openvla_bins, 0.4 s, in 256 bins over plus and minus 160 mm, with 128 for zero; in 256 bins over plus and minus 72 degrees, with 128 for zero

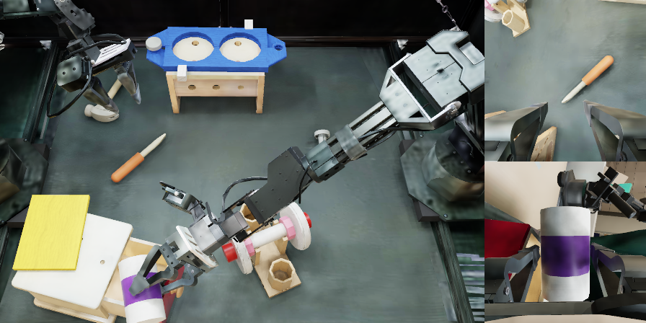R -148 195 722, -83 56 -2, -22 -36 -91, 58. L -228 -114 923, 40 74 55, -92 32 24, 42. Camera 857, 2 -55 -84

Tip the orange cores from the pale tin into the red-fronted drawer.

127 124 126 105 134 124 173 124 156 139 143 134 153 171
